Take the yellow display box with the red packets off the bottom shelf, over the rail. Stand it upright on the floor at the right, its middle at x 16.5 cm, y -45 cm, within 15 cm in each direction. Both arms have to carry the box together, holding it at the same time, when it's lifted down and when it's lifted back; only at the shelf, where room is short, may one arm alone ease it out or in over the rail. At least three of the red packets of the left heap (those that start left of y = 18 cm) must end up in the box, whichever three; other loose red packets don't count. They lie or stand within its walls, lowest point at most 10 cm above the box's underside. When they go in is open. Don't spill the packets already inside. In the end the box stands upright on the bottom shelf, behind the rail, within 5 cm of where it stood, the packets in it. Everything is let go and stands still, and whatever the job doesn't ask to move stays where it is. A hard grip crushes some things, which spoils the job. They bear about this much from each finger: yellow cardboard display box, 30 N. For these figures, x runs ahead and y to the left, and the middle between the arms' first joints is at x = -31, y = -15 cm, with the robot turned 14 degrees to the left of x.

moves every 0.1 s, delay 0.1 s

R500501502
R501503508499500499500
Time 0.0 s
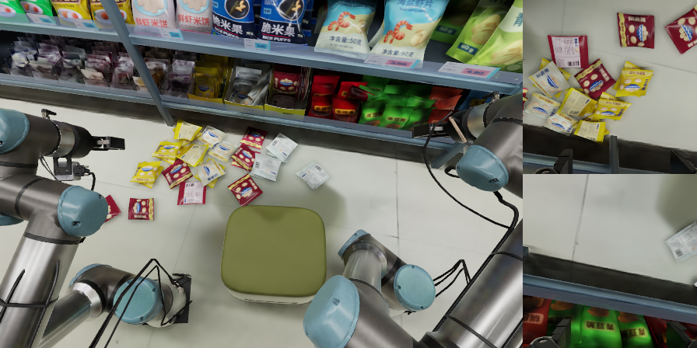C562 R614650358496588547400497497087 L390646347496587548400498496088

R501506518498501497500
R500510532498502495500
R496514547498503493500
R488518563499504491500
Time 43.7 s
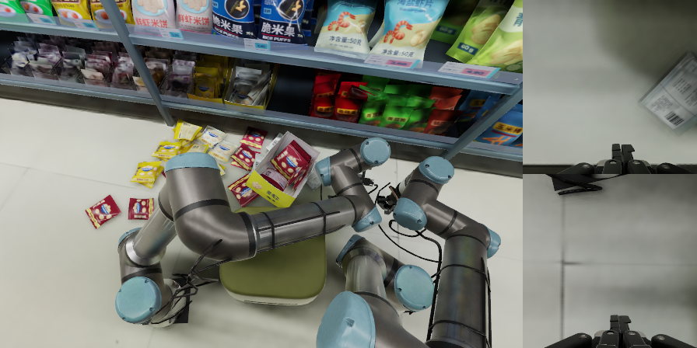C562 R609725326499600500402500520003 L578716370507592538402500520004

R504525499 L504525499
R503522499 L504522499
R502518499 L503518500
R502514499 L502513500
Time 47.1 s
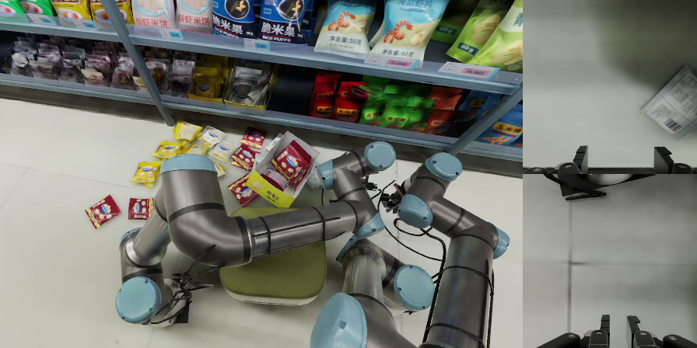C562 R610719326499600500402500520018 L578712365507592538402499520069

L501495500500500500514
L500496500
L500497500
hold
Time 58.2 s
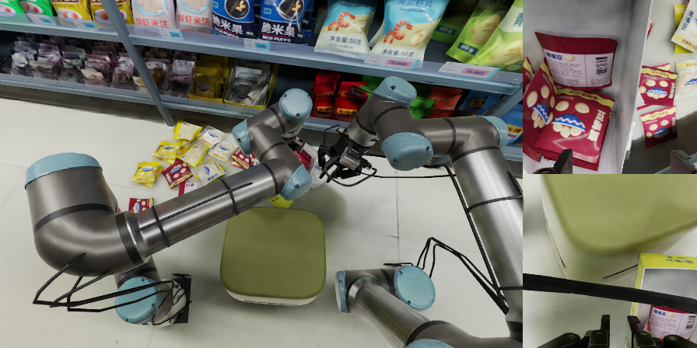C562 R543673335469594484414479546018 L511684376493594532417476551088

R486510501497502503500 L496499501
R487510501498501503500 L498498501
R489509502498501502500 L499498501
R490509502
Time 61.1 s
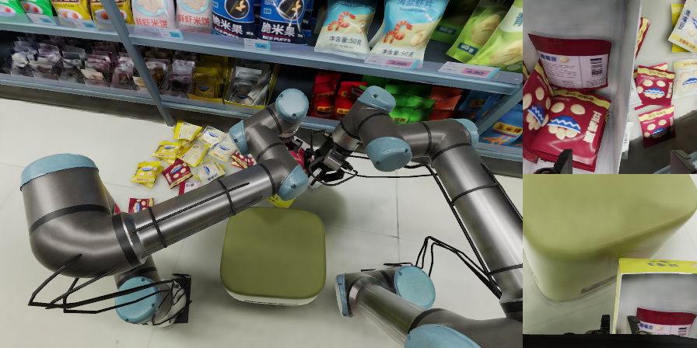C562 R533681337461590480417476551018 L509684376493594533418476551088

R497514503500502499500 L500516508500501500460
R497516504 L499520510
R496518504 L499521511499501500460
R497519504500502499500 L499522512499502500460
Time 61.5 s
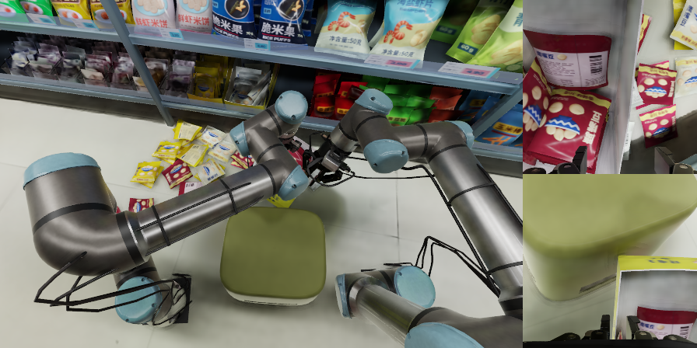C562 R532684337461590480418476552018 L510687377493594533418476552057

R497519504 L500522512499502499468
R497516504501502499500 L500519510499501499470
R496515502 L499518509500501499473
R495515500 L499517508500500500483
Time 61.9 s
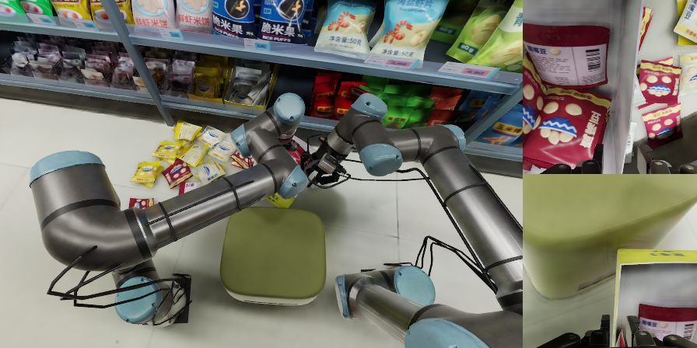C562 R531688338462590481418477553018 L510692380494594532419477553028

R495515499 L499517507
R495515498 L499516506
R495514497 L498515506
R495513497 L498514505
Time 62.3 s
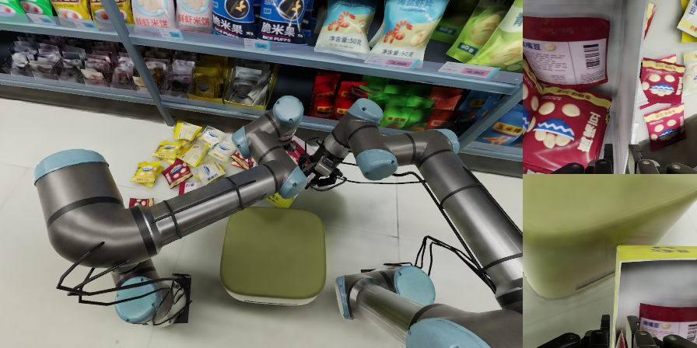C562 R530691338462591482419477553018 L510696382495594532419477554018

R496512497 L498513505
R496510498 L499512505
R496509498 L499510504
R496508499 L499509504
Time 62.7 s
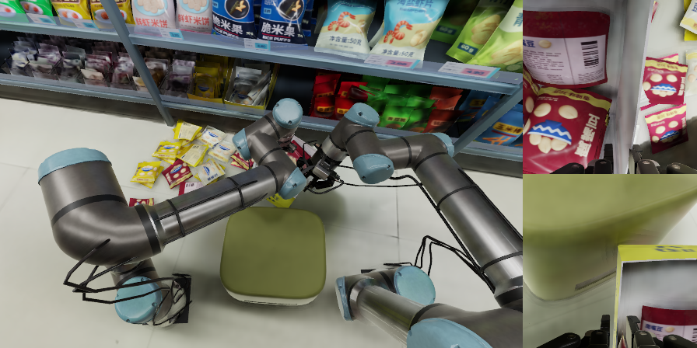C562 R529694337462591482419477553018 L509699383494594532419477553018

R497508499 L499508503
R497507499 L499508503
R498506499 L499507503
R498506499 L499507503
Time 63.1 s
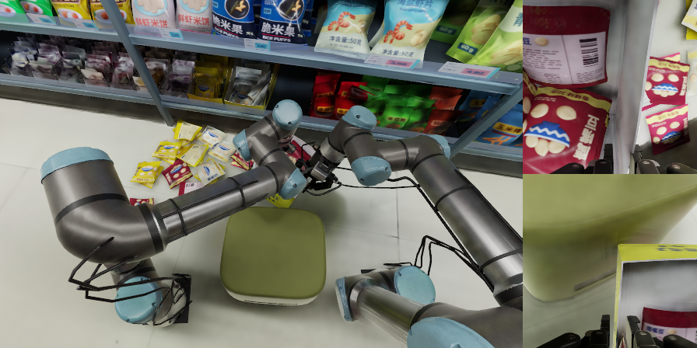C562 R528696337462591482419477553018 L509701383494594532419477553018

R498505499 L499506502
R498504499 L499505502
R498504499 L499505502
R498504499 L499505502
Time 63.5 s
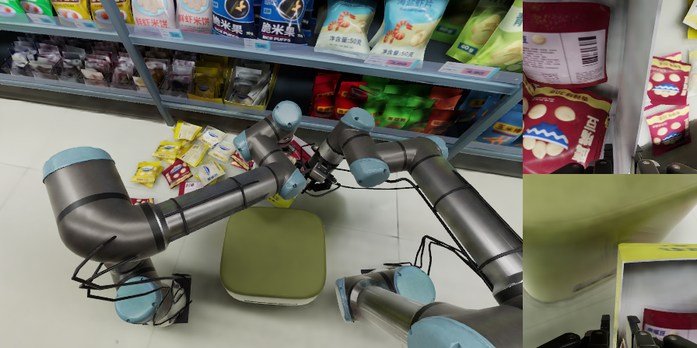C562 R528698337462591482419477553018 L509703384494594532419477553018

R499504499 L499505502
R499504499 L499505502
R499504499 L499505502
R499503499 L499504502
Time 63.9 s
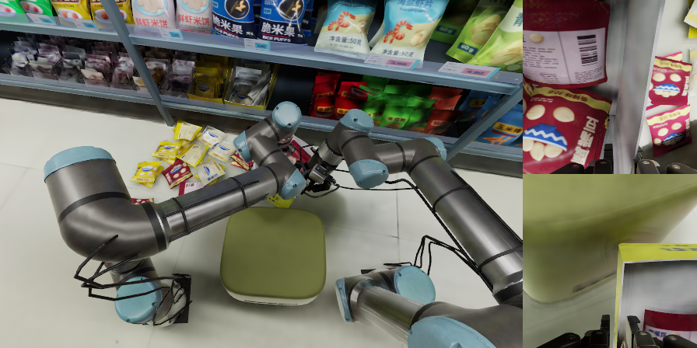C562 R527699337462591482419477553018 L509704384494594532419477553018

R498503499 L499504502
R498503499 L499504502
R498503499 L499504502
R499503500500500500494 L499504501500500500493
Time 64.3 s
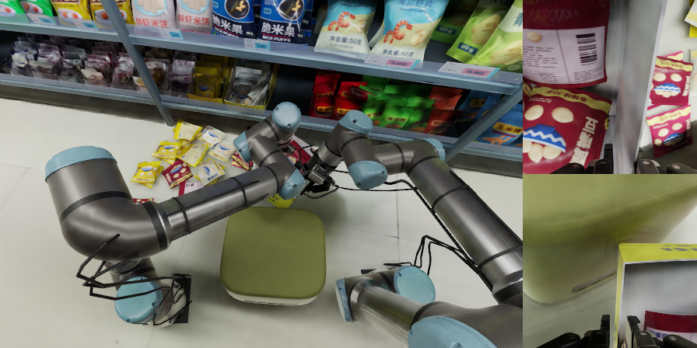C562 R527699336462591482419477553018 L509705385494594532419477553018

R499502500500500500494 L499503501500500500493
R500501500500500500494 L499502501500500500493
hold
hold
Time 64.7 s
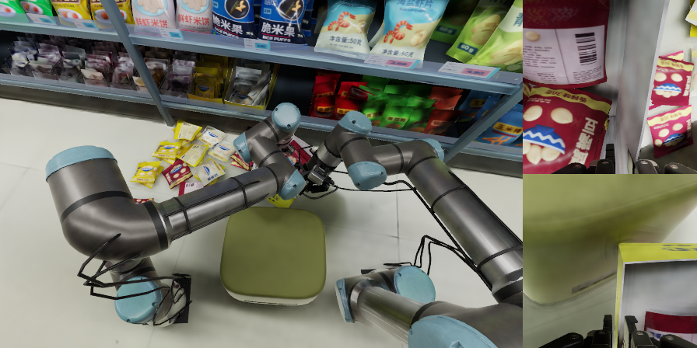C562 R527700336462591482419477553013 L509705385494594532419477553013

hold
hold
R500500500500500500495
R500500500500500500495
R500500500500500500495
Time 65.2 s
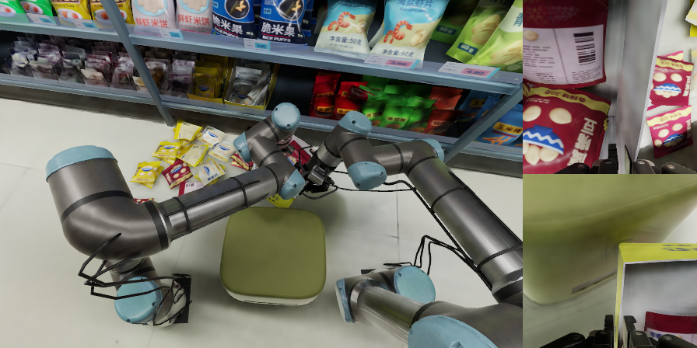C562 R527700336462591482419477553012 L509705385494594532419477553011

hold
hold
hold
hold
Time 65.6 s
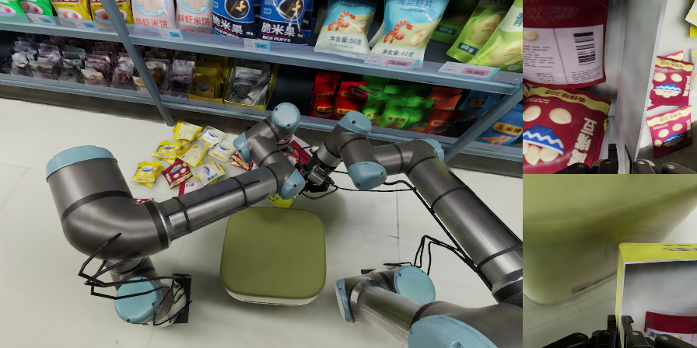C562 R527700336462591482419477553007 L509705385494594532419477553011

R500500500500500500495 L500500500500500500492
R499500501500500500495 L500500500500500500492
R499500501500500500495 L500500500500500500492
hold
L500500500500500500495
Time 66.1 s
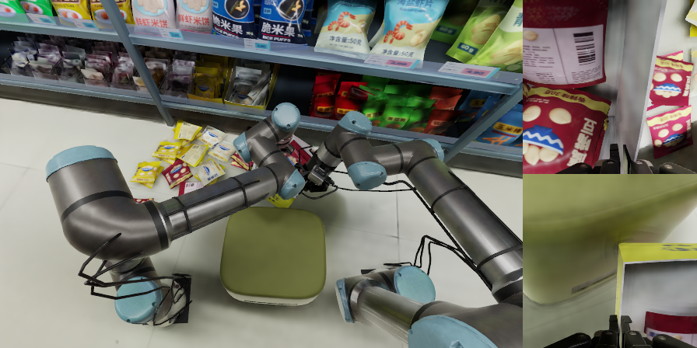C562 R527700336462591482419477553004 L509705385494594532419477553005

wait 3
R501493502 L500494501
R501487503 L500488502
R501481504 L501482503
R501479504 L501479504
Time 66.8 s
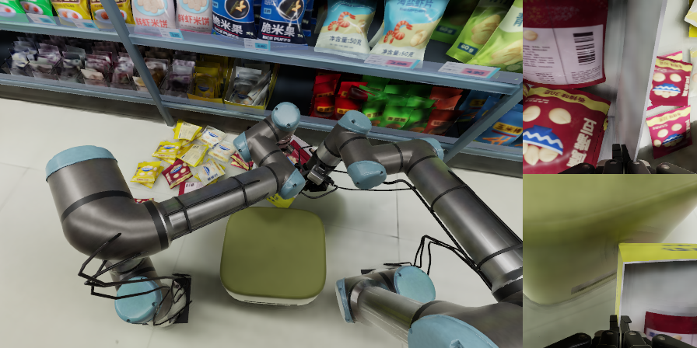C562 R526699336462591481419477554003 L509705385494594532419477553003

R501483503 L501481503
R501488502 L501486502
R501493502 L501490501
R501496501 L501493501
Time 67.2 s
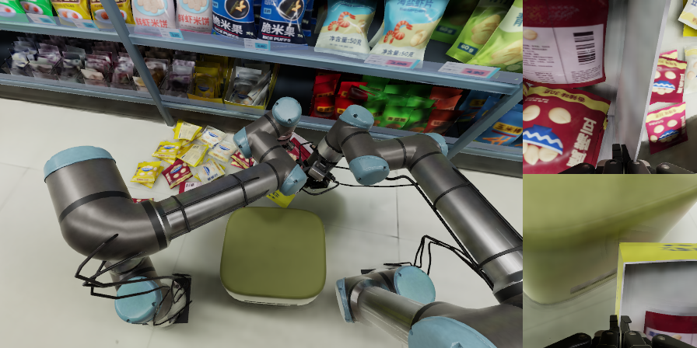C562 R527695337462591481419477554003 L509701386494595532419477553003

R501497501 L500495501
L500496501
L500498500
hold
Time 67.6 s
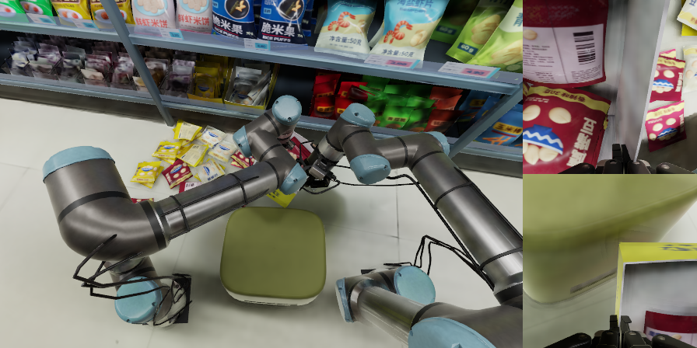C562 R527694337462591482419477553003 L509700386494594532419477553003

hold
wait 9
R500494501 L501494501
R501488501 L502488502
R502482502 L503482502
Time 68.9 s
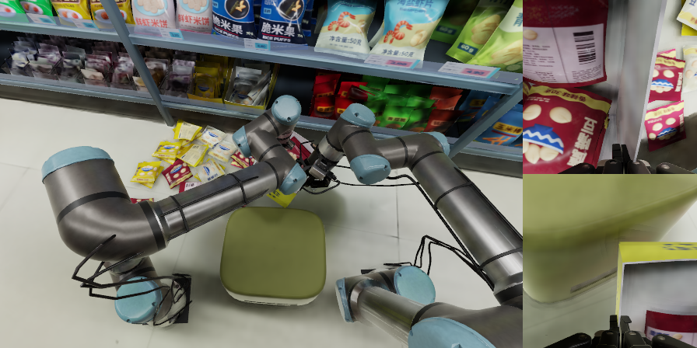C562 R527694337462591482419477553003 L509700386494594532419477553003

R502478503 L503478503
R503475504 L503475503
R503474504 L503474504
R503476504 L503475504
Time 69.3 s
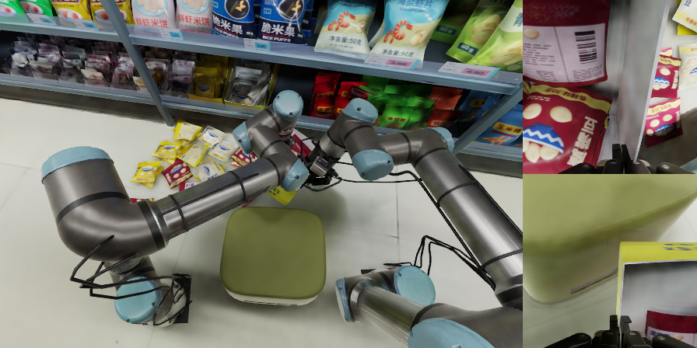C562 R527690338462591481419477554003 L509695386494594532419477553003

R508479502 L508479502
R513483501 L512482500
R518485499 L517485499
R521487499 L520487498
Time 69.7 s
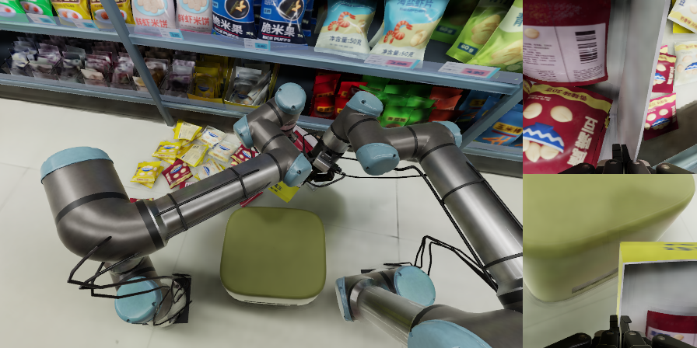C562 R529685338462591481419477554003 L511690387494594532419477553003

R522488498 L522490498
R523488498 L523490498
R522489498 L522491498
R522491497 L522493497
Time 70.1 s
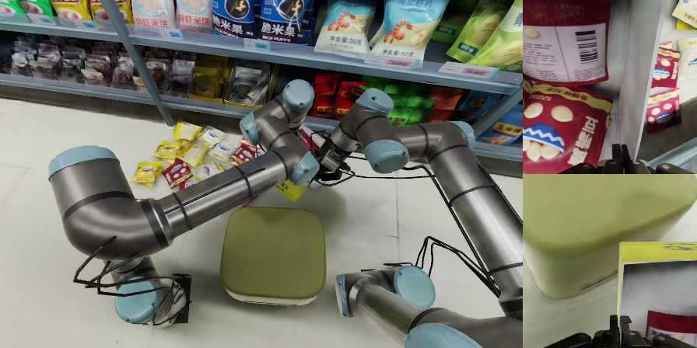C562 R534683338462591481419477554003 L516687386494594532419477553003

R523493497 L523495497
R523494497 L524496496
R524496496 L524498496
R525497496 L525498495
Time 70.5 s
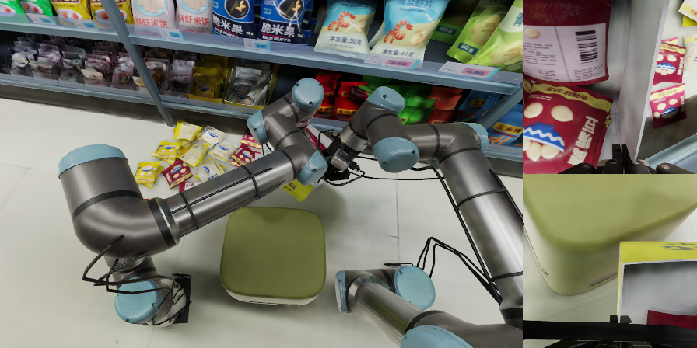C562 R539681337462591482419477554003 L521686386494594532419477553003

R525498495 L525499495
R525498495 L525499495
R519498496 L520499496
R519498496 L520499496
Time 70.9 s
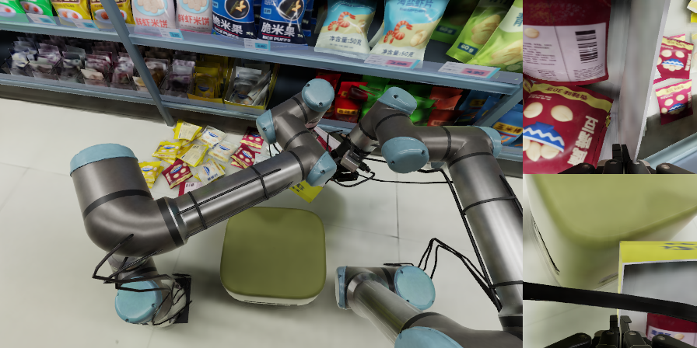C562 R545680336462591482419477553003 L527686384494594532419477553003

R520499496 L520500496
R522499496 L522500496
R523499495 L524500495
R524499495 L525500495
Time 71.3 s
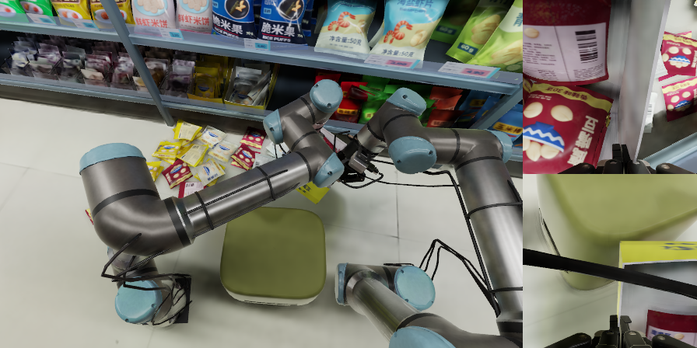C562 R550680335462591482419477553003 L532685384494594532419477553003

R524499495 L525500495
R524499495 L525500495
R519499496 L520500496
R519500496 L520500496
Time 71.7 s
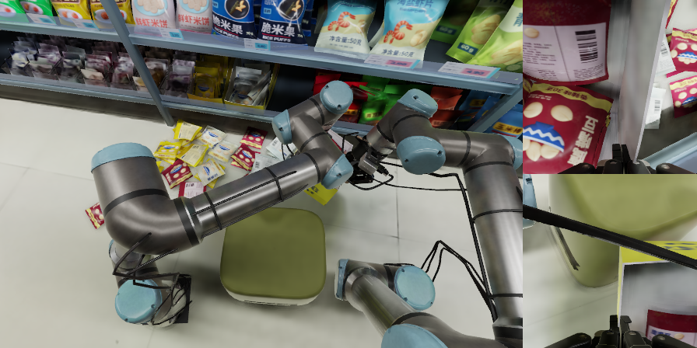C562 R555680334462591482419477554003 L537685382494594532419477553003

R520500495 L520501495
R521501495 L522501495
R523501495 L524501495
R524501495 L525501495
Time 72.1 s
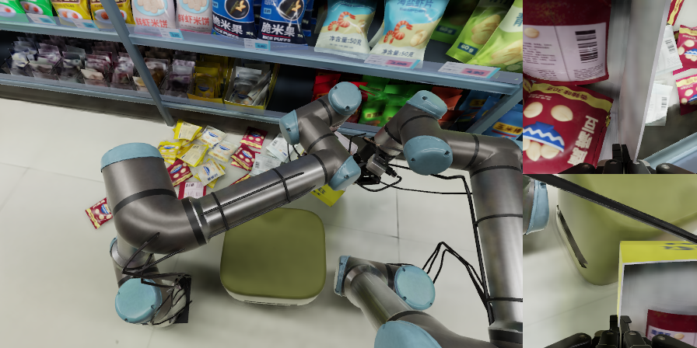C562 R560680333462591482419477553003 L542686381494594532419477553003

R524501494 L525501494
R524501494 L525501494
R519500495 L520501495
R519501495 L520502495
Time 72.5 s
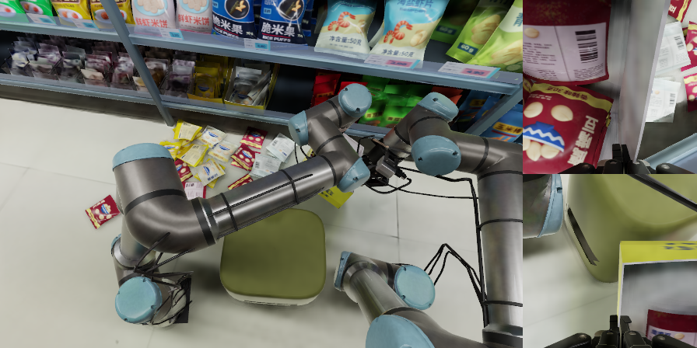C562 R566681331462591482419477553003 L548686380494594532419477553003

R519502495 L520502495
R520503495 L522503495
R522503495 L523504495
R523503495 L524504495
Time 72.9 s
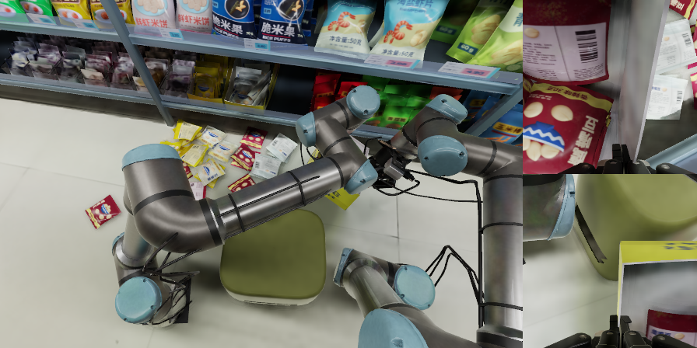C562 R570681330462591482419477553003 L552686379494594532419477553003

R523503494 L525504495
R524504494 L525504494
R518503495 L520503495
R518504495 L520504495
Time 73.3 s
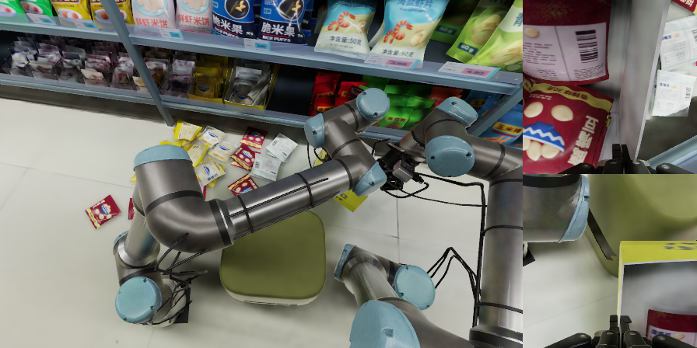C562 R576682329462591482419477553003 L558687378494594532419477553003

R518505495 L520505495
R520506495 L522505495
R521506494 L523506495
R522507494 L524506494
